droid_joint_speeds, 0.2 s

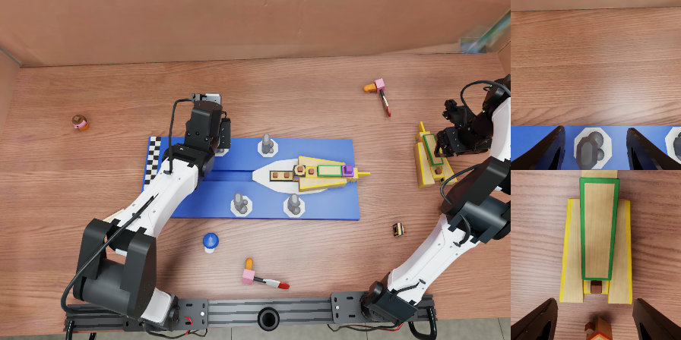R joints -33 130 116 -77 0 -38, 368 -485 106, 0 1 -100, 10 -100 -1, 57. L joints -18 98 63 -9 -11 -11, 451 123 153, 74 -6 -67, -7 -100 1, 48. Camera 32 32 909, 36 -1 -93, -4 -100 0

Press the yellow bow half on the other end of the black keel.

[-0.01, 0.05, -0.04, 0.04, -0.01, -0.01, 0.38, 0.00, 0.00, 0.00, 0.00, 0.00, 0.00, 0.48]
